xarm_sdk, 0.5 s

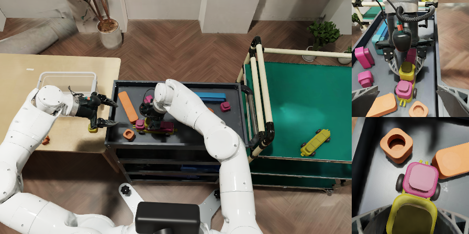R 504 111 153, -8 37 -93, 98 22 1, 44. L 466 239 298, 16 -77 -62, -99 -17 -4, 67. Camera 8 -3 1199, 45 0 -89, 4 -100 3
right.set_servo_cartesian([503.9, 111.1, 152.9, 179.6, -22.2, 102.7])
right.set_gripper_position(499)
left.set_servo_cartesian([466.4, 239.4, 298.0, -176.3, -51.8, -83.3])
left.set_gripper_position(761)

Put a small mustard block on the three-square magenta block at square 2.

right.set_servo_cartesian([504.3, 110.3, 147.8, 179.5, -21.9, 102.7])
right.set_gripper_position(0)
left.set_servo_cartesian([466.5, 239.4, 297.9, -176.3, -51.8, -83.3])
left.set_gripper_position(767)
